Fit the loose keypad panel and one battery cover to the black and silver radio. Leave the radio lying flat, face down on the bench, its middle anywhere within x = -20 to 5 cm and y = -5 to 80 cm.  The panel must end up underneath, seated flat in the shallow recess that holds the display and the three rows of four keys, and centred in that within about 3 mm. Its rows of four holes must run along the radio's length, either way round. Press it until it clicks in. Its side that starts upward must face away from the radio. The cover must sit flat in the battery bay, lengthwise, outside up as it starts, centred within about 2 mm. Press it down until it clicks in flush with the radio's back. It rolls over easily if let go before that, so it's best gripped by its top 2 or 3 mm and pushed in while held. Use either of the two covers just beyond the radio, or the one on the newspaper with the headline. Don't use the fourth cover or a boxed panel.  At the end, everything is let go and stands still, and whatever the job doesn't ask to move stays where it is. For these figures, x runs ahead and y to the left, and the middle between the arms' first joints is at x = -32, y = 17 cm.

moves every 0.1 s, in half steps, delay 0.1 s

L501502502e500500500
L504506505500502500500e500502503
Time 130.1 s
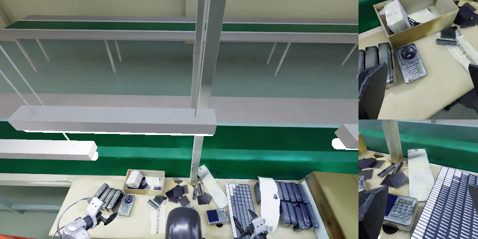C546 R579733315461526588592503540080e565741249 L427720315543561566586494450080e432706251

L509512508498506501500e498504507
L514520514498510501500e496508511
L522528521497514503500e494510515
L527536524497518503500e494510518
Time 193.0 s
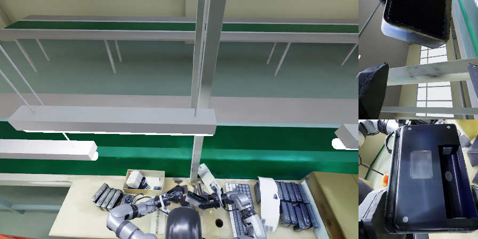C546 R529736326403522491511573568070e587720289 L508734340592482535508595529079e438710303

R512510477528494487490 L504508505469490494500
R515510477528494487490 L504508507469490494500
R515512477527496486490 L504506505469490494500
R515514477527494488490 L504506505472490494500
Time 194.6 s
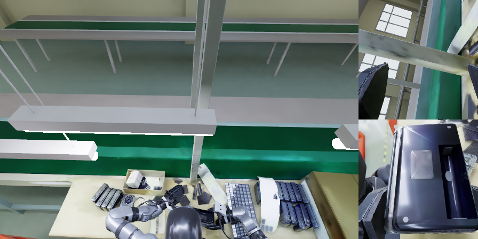C546 R537747311412548499513524596070e591716266 L509738344580502560516596475079e437709302

R511520485514498491490 L504500502486496496500
R512524483516498492490 L504502502483496496500
R514528476518496490490 L506504501478494495500
R514528476518496488490 L505504503478494495500
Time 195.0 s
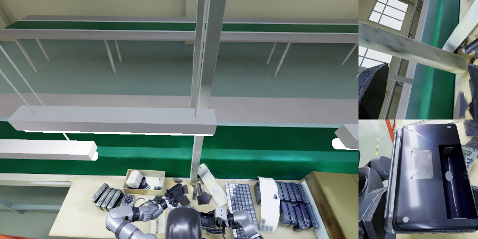C546 R539750308415552503512514598070e590717261 L509739345578506562519593467079e437709302

R510520484512496493490 L506502501486496496500
R509522485509498492490 L504502502483494496500
R509528485509498492490 L507504502478494495500
R510536481509500492490 L507504502472492494500
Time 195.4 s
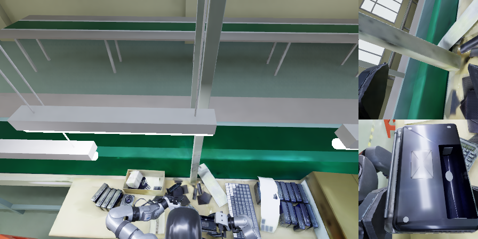C546 R540753306417555506510505599070e589718257 L509739346575511565522588459079e437708302

R509538485506500495490 L508504504469490494500
R507542489 L508506504466488494500
R505536491 L508506504472492494500
R502536490 L507506502472492494500
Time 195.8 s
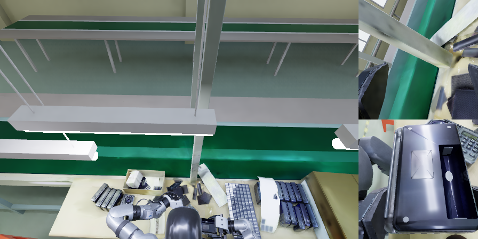C546 R541758305418557508509499600070e587720255 L510740347571521567528579445079e438708303

R501538489 L508506504472492494500
R501538492 L508504504472492494500e504506505
R502538490 L508506504468488493500e506506508
R501536489 L508504506467486491500
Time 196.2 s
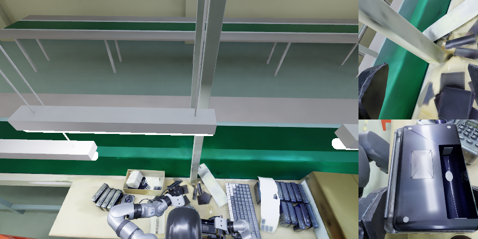C546 R541762305418557508509499600070e586723256 L510742348568531567534568435079e439707304

R501532489 L512508505464482491500
R500526487 L512512508464480491500
R501520489 L510514510466476490500
R501518489 L510514510467474491500
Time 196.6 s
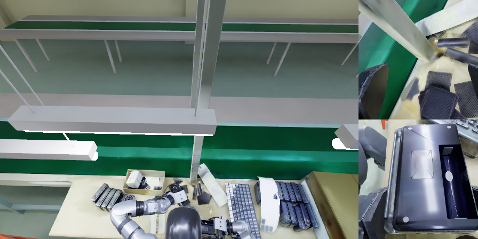C546 R541766305418557508509499600070e585725256 L512744349562542566544551426079e441708307

R500514490 L514514507468472490500
R500512490 L515516509471470490500
R500508490 L516518507473468489500
R501508489 L516518507475466489500
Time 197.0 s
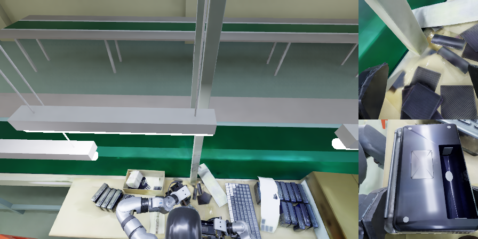C546 R541767305418557508509499600070e585726256 L515747350554551567559534426079e446710312

R501508489494500499514 L518520506477464491500
R501508489 L519520505480462491500
R500506490 L512512505486472493500
R499506493 L509510505489474493500
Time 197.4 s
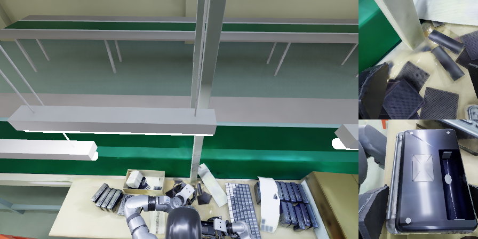C546 R541768305418557507509500600079e585726256 L519751349543558569573522435079e453714316

R501504494 L511510507491472492500
L520512502490474490500
L514512504491474492500e533538502
L512510505491474492500e531538500
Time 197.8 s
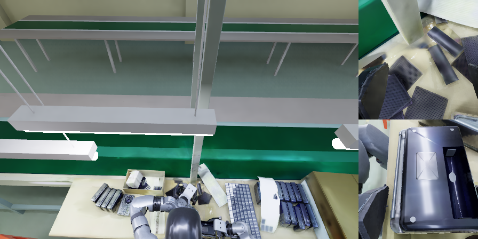C546 R541768304418557507509501600079e585726256 L521754349535562571583515446079e459719317

L514508504492476494500
L512502505493480495500
L511504504493480495500
L510506502493482495500
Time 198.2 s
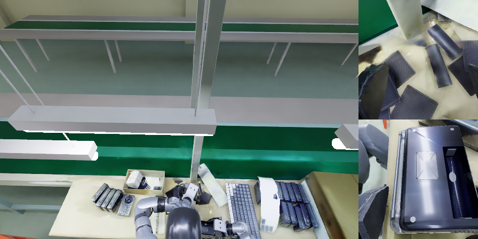C546 R541768304418557507509501600079e585725256 L523756350527565571589510456079e464723317

L510506502493484495500
L510506502495486494500e519526492
L510504502495486494500e521528491
L510502502496488495500
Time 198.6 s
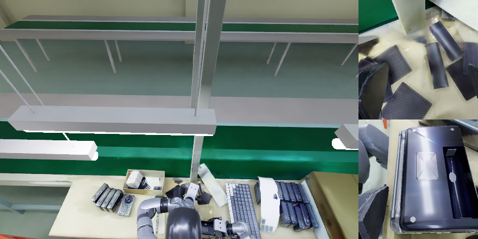C546 R541768304418557507509501600079e585725256 L524758349522568570593507465079e467726317

L507494505500490497500
L507500502499492498500
L508502501497490497500
L511504501496488495500
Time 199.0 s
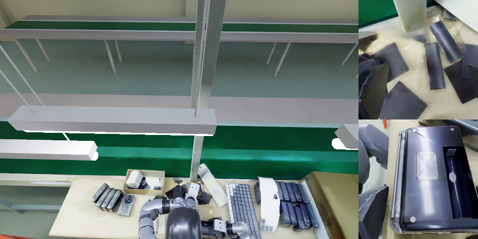C546 R541768304418557507509501600079e585725256 L525759350518569570595506470079e470729316

L512504498495488494500e522522489
L512504498495488494500e521522488
L510502502497488497500
L509500505500488497500
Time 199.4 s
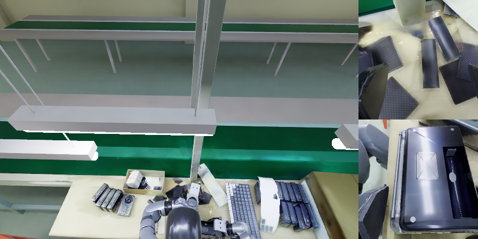C546 R541768304418557507509501600079e585725256 L526761349515571568597502476079e473731314

L507500502500492497500
L504498502
L504496499
L504496499
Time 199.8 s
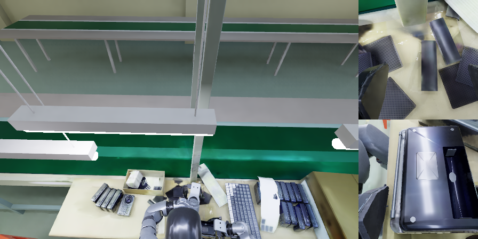C546 R541768304418557507509501600079e585725256 L526761350512572569598502481079e474732314

L504496499
L506496498
L504496499
L504498499
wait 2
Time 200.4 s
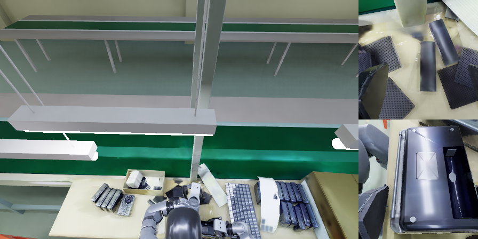C546 R541768304418557507509501600079e585725256 L527761350512571569598501481079e475732314

hold
hold
R503488500 L501510502500500500470
R508478501 L504522505500500500470
R508472501 L504524505498500501482
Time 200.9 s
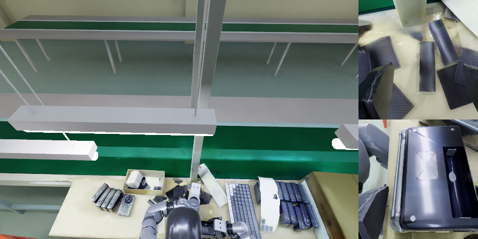C546 R542767304419558507509501600079e585725256 L527761350513571569598501481060e475733314

R510470502 L502526506498502501480
R510468502 L501524504498502501482
R508470504 L501522504501500502490e504516489
R510470502 L498518504e505516488
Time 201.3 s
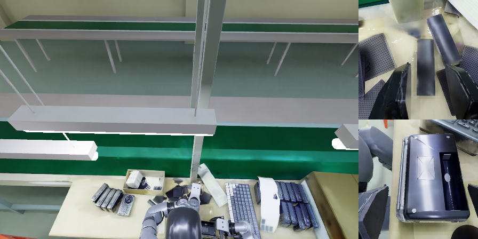C546 R544763303419558506509501600079e587721255 L528765351513572568598501481033e475734313

R513468503501504502500 L500514503
R515470503 L497510505
R518474503501510502500 L500510503
R524476504501512502500 L500510500
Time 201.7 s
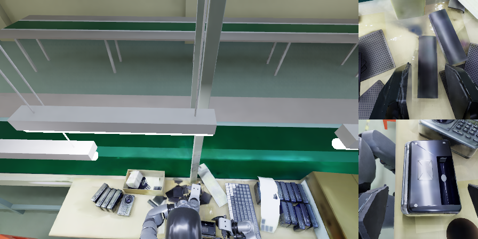C546 R546758303419558508510501599079e588718253 L528768351512571569598501481032e476736311

R528478503501516502500 L502512499
R531476506503516503500 L500512497
R522482505503512503500 L502510499
R525482505503512503500 L499506498
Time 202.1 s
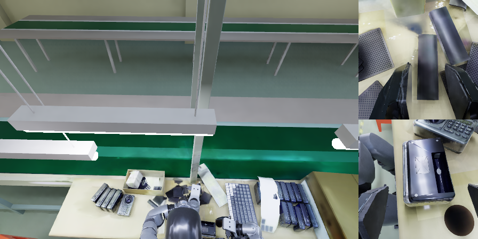C546 R550755303419558514518502598079e587715250 L528769351513571569598501481032e476736311

R527484504501514502500 L499504498
R531484503501516502500
R529484504503516500500
R527486504503516500500
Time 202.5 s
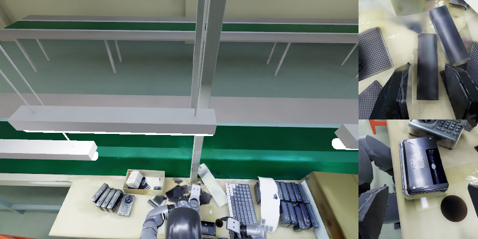C546 R554753303420557519524502597079e587714248 L528769351512571569598501481032e476736311

R524486504503514500500
R521490503501510502500
R521490503501510502500
R520492502501510502500e501486494
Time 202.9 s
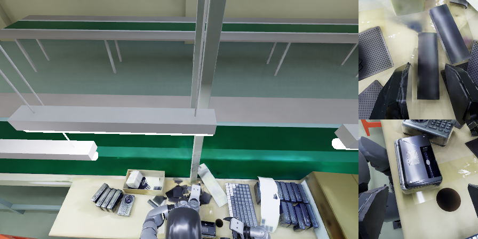C546 R557751303422557524530501595079e586712246 L528770351512571569598501481032e476736311

R520492502501512502500e501484494
R518492503500510500500
R518490506501510502500
R517492504501508502500
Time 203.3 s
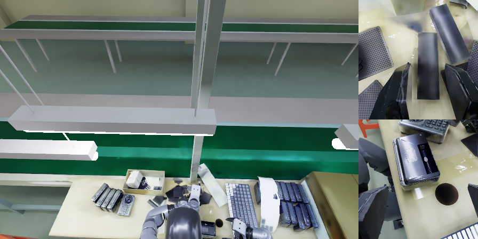C546 R560750302422557527534501594079e586710245 L528770351512571569598501481032e476736311

R517492504501510502500
R514494501500508500500
R516494500500508500500
R517494502500508500500
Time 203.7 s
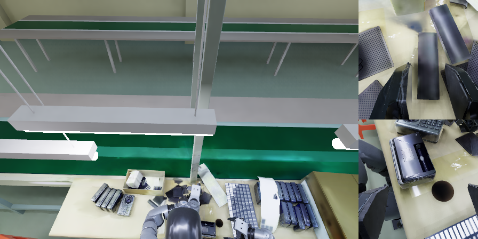C546 R561749302423557529536501593079e585709244 L528770351512571569598501481032e476736311

R517492502501510502500
R517492502501510502500
R517494502501510502500 Le502508493
R517494502500510500500e500486497 Le502508493
